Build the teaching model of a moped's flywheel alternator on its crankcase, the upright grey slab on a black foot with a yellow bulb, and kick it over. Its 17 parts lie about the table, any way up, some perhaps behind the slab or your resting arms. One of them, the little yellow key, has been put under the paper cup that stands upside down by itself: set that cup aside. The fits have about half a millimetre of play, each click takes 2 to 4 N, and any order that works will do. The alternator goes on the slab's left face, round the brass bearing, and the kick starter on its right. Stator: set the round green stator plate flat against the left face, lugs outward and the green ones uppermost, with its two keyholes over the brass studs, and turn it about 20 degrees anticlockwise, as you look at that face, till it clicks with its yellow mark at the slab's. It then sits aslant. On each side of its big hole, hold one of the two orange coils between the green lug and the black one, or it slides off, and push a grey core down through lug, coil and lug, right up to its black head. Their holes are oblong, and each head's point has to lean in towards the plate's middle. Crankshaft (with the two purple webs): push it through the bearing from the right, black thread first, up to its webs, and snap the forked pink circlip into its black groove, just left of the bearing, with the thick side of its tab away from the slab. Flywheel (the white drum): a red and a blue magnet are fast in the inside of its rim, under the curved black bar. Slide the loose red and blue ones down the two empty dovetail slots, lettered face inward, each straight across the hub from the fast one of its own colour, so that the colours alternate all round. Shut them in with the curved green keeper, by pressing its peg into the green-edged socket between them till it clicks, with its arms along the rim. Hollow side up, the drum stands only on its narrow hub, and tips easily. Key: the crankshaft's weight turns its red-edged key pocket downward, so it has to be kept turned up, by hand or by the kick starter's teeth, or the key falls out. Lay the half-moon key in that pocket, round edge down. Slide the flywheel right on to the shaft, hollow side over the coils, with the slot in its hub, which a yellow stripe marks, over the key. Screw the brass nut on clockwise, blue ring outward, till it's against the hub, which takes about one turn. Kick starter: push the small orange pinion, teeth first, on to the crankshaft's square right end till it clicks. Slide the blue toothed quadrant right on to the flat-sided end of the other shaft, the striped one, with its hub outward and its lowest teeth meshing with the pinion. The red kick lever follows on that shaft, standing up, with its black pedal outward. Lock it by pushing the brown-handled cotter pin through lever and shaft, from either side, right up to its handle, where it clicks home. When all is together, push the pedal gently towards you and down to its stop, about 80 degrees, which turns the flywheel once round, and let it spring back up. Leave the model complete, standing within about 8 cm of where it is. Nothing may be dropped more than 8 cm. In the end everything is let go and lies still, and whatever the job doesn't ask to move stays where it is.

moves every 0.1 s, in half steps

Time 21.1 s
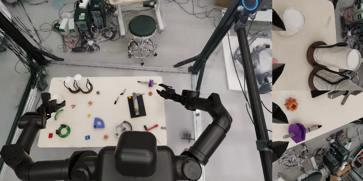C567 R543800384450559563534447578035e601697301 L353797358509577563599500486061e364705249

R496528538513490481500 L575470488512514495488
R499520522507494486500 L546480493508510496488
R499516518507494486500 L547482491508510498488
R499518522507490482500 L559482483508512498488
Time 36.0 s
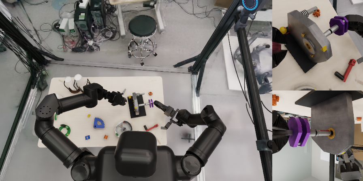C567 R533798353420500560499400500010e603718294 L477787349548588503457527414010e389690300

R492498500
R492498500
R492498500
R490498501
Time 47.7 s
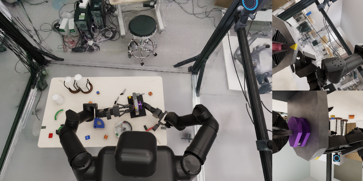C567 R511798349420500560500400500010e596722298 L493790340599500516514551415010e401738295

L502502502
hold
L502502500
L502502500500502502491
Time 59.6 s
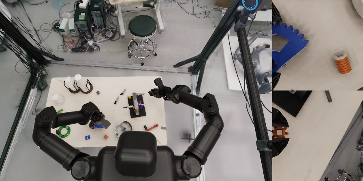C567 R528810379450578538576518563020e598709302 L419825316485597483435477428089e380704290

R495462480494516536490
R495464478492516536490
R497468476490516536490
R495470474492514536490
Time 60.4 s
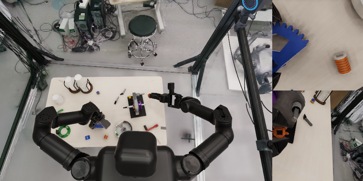C567 R527799367424550541565563542021e611714287 L420825316485597483435477428089e380704290

R498486466486508535490
R498486468486508535490
R500490468486508533490
R500494468486506533490
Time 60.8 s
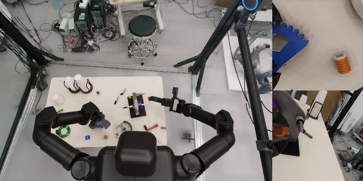C567 R526797360415534541548582532021e613717283 L420825316485597483435477428089e380704290

R498496472486504535490
R501500476484504535490
R499504478482502533490
R499506480482500533490
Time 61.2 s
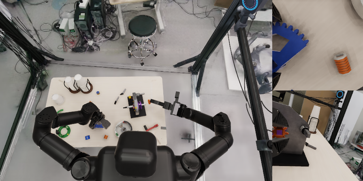C567 R526796354410516540526594521021e612722282 L420825316485597483435477428089e380704290

R499508484482498533490
R501512488482498533490
R496512494484498529490
R494514496485498525490
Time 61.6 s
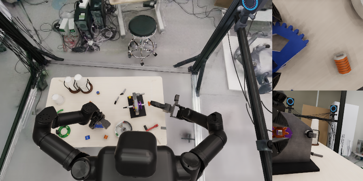C567 R525798351407499537503600509021e607728284 L420825316485597483435477428089e380704290

R496508500491498514490
R494506502
R488500501500500502490
R482498499500500504490
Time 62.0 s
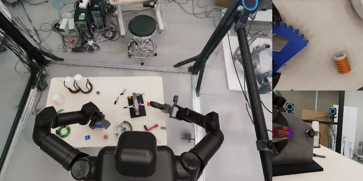C567 R524799350407496536498600506021e604730286 L420825316485597483435477428089e380704290

R482498501498500504490
R488498501
R492498502
R498498504
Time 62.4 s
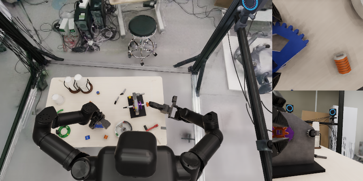C567 R522799350407496536497600505021e603731286 L420825316485597483435477428089e380704290

R498498504
R498496504
R498496504
R498498504
R498498504
R498498504
R498498504
R498496504
R498496502
R498498502
R500498504
R500498504
R500498504
R498498504
R498498504
R500498504
R500498504
R498498504
R498498504
R498498504
R498498504
R498496502
R498496502
hold
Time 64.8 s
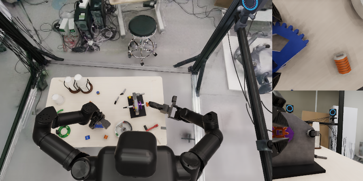C567 R522799350407495536497600505021e603731286 L420825316485597483435477428089e380704290

hold
hold
R496498504498502504490
R492496506494504506490
R488498499496502504490
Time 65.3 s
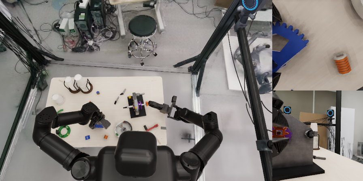C567 R521798351408494538495600503021e603732286 L420825316485597483435477428089e380704290

R490498497
R492500498
R494500500
R492500498
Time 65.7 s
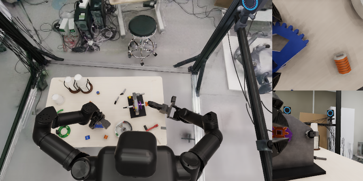C567 R520798351408494538495600503021e603732286 L420825316485597483435477428089e380704290

R492500498
R492500498
R492500500
R490500499
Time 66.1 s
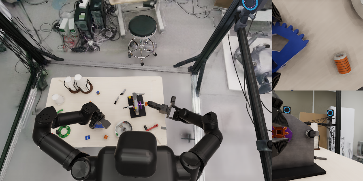C567 R520798351408494538495600503021e603732286 L420825316485597483435477428089e380704290

R490498497
R486498497
R486498497
R484500497
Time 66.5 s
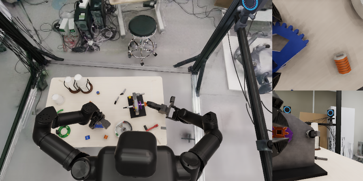C567 R518798351408494538495600503021e603732286 L420825316485597483435477428089e380704290

R482500497
R482498497
R482498497
R480498497
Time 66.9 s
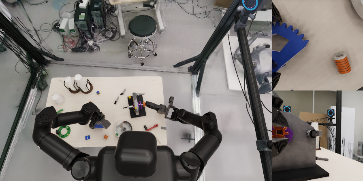C567 R516798350408494538495600503021e602732286 L420825316485597483435477428089e380704290

R480498497
R500500500
R500500500
hold
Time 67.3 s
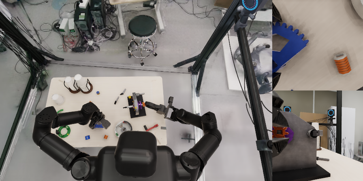C567 R515798350408494538495600502021e602733286 L420825316485597483435477428089e380704290

hold
hold
R494500500502502500490
R488498499
R484498497502502500490
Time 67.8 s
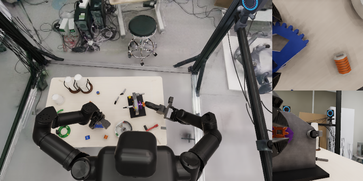C567 R515798350408494539495600504021e602733286 L420825316485597483435477428089e380704290

R500500500
R500500500
hold
hold
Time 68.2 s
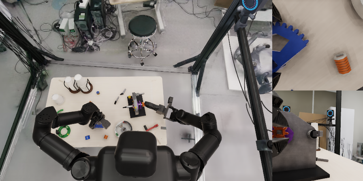C567 R514798350408494539495600504021e602733286 L420825316485597483435477428089e380704290

hold
R494498500506500500490
R488498499510500499490
R486498497510500501490
R482498497
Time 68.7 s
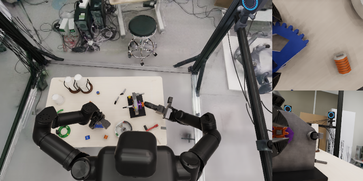C567 R513798350408492539495599510021e601734285 L420825316485597483435477428089e380704290

R480500497
R480498497
R486498497
R494500498
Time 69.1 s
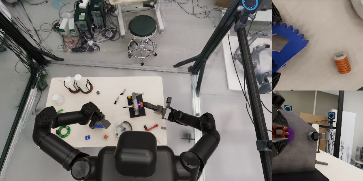C567 R511798350408491539495599510021e601735286 L420825316485597483435477428089e379704290

R494500498
R494500498
R494500498
R494500498
R494500498
R494500498
R494500498
R494500498500500500514 L523486513505506486490
R494500498500500500505 L549474527508512472490
R494500498 L535478524507508478490
L533474522507506480490
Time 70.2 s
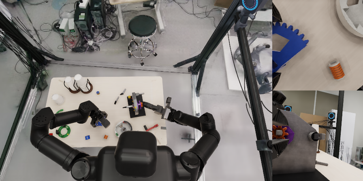C567 R511798350408491539495599510026e600735286 L427821320498599488428490431089e378702288

L547464521507510474490
L541466522505510478490
R508500494 L539464518505508478490
R521502489 L547458517507510474490
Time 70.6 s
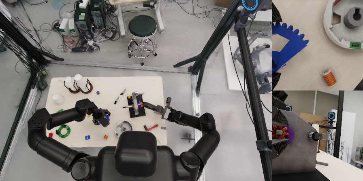C567 R511798349408491539495599510026e601735285 L436814323514599491423505437089e376701285

R525504489 L545458516507508476490
R529504488502500498500 L547456513507508478490
R533500486506500496500 L549452511507510476490
R535500486506500496500 L552450509507510474490
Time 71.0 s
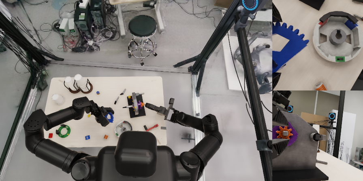C567 R517798347408491539496599513025e604733283 L446805325530595494421521443089e374699283

R529496486512502495525 L550450507507510476490
R525494487519502491525 L552450505505510476490
R523492487519502491519 L556448505505510476490
R519490489521502489508 L554452505507510476490
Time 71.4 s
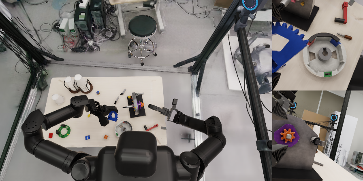C567 R521796345408492539502597526049e607732280 L457795325545589495422537450089e374698282

R517490487523502489500 L556452501507510474490
R517490487521502489500 L554452497507510476490
R515490487521502489500 L556454495507510476490
R513486487523502489500 L561456491505512474490
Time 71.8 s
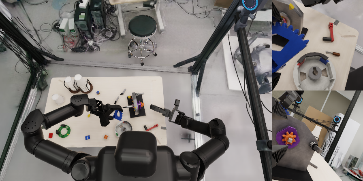C567 R524794343408493539510590541050e611730277 L469785325560580496427553458089e374698283

R511488485523500489500 L557460489505512476490
R511488485523500489500 L557464489505510476490
R511488485523502489500 L561466487507510474490
R509488484521502489500 L557472485505510476490
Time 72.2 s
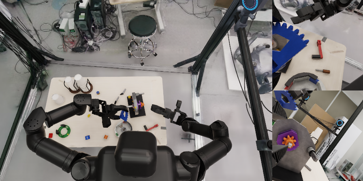C567 R525791340408493538517581556050e613729274 L481778323573568494435568466089e376699286

R507488482523502489500 L557478479505512476490
R507484482525502489500 L563482477507512474490
R505488482519502491500 L553486481505510478490
R503488482521502489500 L555492479503510476490
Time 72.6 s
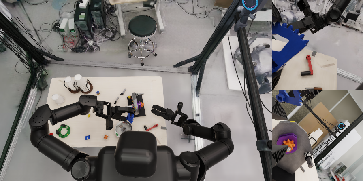C567 R526788338408494538524569568050e615728271 L493774319583555491445580475089e379701290

R501486480525500487500 L561496475506512472490
R503488482521500489500 L554502473505510478490
R501486482525502489500 L525502487501504490490
R497484476531502486500 L506500498
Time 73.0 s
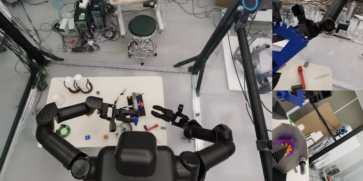C567 R525784334408495538530552580050e616727269 L501774315589545488454586479089e383705294

R492484469531502484500
R492482471533502484500
R488482471533500486500
R488486471533500486500
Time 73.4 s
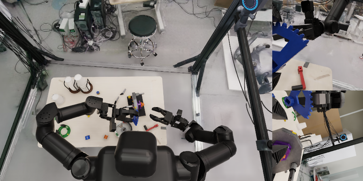C567 R522780328407496537535527590050e617726268 L501774315589544488454586479089e383705294

R486490471533502484500
R484492471533502484500
R480490471533500484500
R477490473533500484500
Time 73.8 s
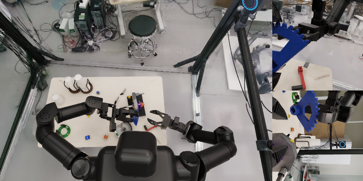C567 R518778322407497537537500593050e617726267 L501774315589544488454586479089e383705294

R473494473533502484500
R469496472535502486500
R469498472531500486500
R471500478527500487500
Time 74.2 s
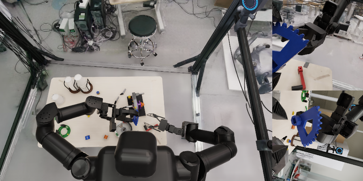C567 R511778316407499537536475590050e618726267 L501774315589544488454586479089e383705294

R477498483521500491500
R483502485516500493500
R485502487512500495500
R487502489510500495500
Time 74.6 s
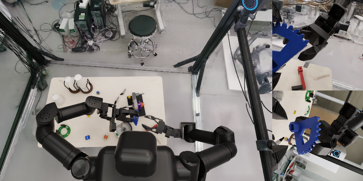C567 R508778313407499537535463586050e618726267 L501774315589544488454586479089e383705294

R486502491510500495500
R488502491510500497500
R488502491508500496500
R490502491508500496500
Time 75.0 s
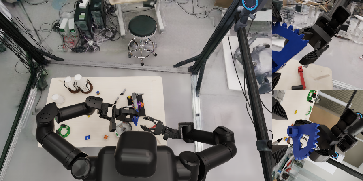C567 R505778311407499537534456583050e617727267 L501774315589544488454586479089e383705294

R494500496
hold
hold
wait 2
R496500502
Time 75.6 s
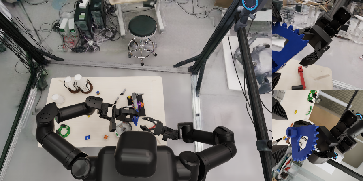C567 R505779311407499537534455583050e617727267 L501774315589544488454586479089e383705294

R490500503498500498500
R486500505
R486498505
R486500505
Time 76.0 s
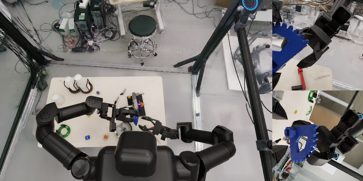C567 R502779312407500537533455583050e617727268 L501774315589544488454586479089e383705294

R486500505
R488500503
R488498503
R486498505498500498500
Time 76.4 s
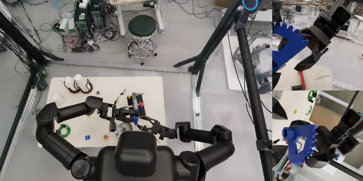C567 R500779312407501537533455583050e616728269 L501774315589544488454586479089e383705294

R486498507
R486498505
R492500504
R492500504
